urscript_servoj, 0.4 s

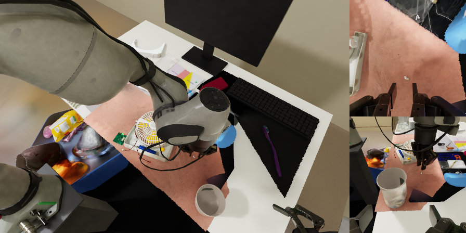R joints 52 -65 -94 -151 -19 123 -97, 350 -327 175, 7 82 -57, 100 -9 0, 88. L joints -30 27 -11 -120 7 145 -73, 440 -67 53, -1 1 -100, 47 -88 -1, 29. Camera 208 -137 715, 42 30 -86, 58 -81 0
servoj([0.9035, -1.1354, -1.6474, -2.6302, -0.3359, 2.1428, -1.6960]) # right
rq_move(0) # right
servoj([-0.5180, 0.4660, -0.1859, -2.0903, 0.1263, 2.5236, -1.2781]) # left
rq_move(172) # left

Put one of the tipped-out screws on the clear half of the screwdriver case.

servoj([-0.5203, 0.4690, -0.1817, -2.0915, 0.1289, 2.5368, -1.2831]) # left
rq_move(171) # left
